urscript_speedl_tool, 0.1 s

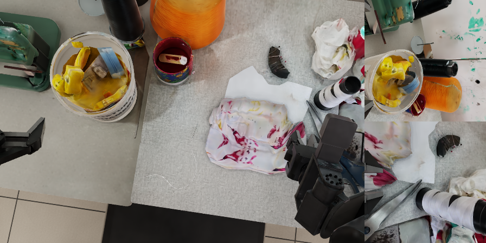R 255 787 98, 15 80 58, 97 0 -24, 27. L -271 608 138, 35 56 75, 91 1 -42, 107. Camera 814, 0 99 17, 100 0 0

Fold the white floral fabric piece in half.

speedl(in_tool([-0.019, 0.003, 0.024, 0.00, 0.00, 0.00]), a=5) # right
rq_move(192) # right
speedl(in_tool([0.000, 0.000, 0.000, 0.00, 0.00, 0.00]), a=5) # left
rq_move(0) # left
